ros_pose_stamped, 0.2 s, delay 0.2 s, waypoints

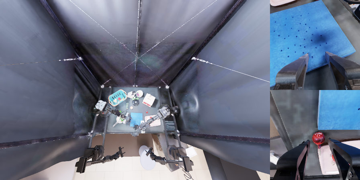R -235 -122 33, 2 -25 -97, 100 1 2, 34. L -149 63 32, -28 -77 -57, -94 35 -1, 32. Camera -252 44 1246, 44 -3 -90, 0 -100 3
right_pose: {position: {x: -0.2347, y: -0.1223, z: 0.0327}, orientation: {x: 0.699, y: 0.703, z: -0.083, w: 0.096}}
right_gripper: {position: 0.0336}
left_pose: {position: {x: -0.1486, y: 0.0632, z: 0.0320}, orientation: {x: 0.502, y: -0.729, z: 0.268, w: 0.379}}
left_gripper: {position: 0.0318}

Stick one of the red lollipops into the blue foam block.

right_pose: {position: {x: -0.2367, y: -0.1243, z: 0.0187}, orientation: {x: 0.701, y: 0.701, z: -0.085, w: 0.098}}
right_gripper: {position: 0.0332}
left_pose: {position: {x: -0.1463, y: 0.0644, z: 0.0285}, orientation: {x: 0.508, y: -0.731, z: 0.263, w: 0.372}}
left_gripper: {position: 0.0313}
